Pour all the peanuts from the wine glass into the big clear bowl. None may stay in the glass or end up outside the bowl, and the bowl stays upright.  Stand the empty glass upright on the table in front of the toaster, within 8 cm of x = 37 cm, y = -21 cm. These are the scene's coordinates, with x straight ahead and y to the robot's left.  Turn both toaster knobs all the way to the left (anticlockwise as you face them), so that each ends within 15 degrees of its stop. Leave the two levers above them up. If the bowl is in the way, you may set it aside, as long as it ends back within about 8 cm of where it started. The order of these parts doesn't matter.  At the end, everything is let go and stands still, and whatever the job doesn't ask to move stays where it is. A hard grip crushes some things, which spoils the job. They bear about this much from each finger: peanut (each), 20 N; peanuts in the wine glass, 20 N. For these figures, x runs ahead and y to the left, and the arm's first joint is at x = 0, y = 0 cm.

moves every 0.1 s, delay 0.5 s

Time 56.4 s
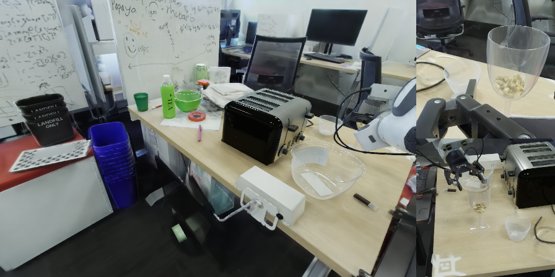C532 R648577408542530586590500456088e637448309

R499498501
R499498501
R499497501
R500497501
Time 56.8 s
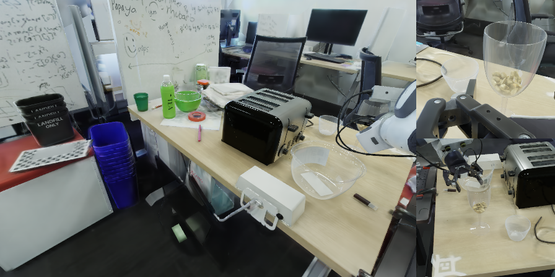C532 R649578407542531585590499456088e637448309

R500497501
R500498501
hold
hold
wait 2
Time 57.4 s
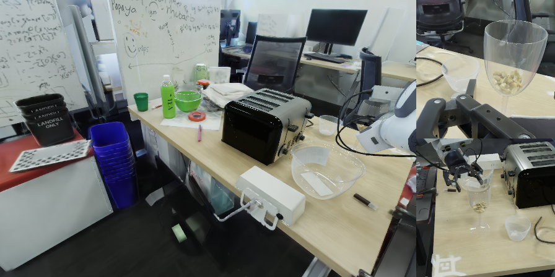C532 R649578407541531585590500456088e637448309

R502501502
R504502505
R510505514
R515508523
R519513532
R520518537
R517521534
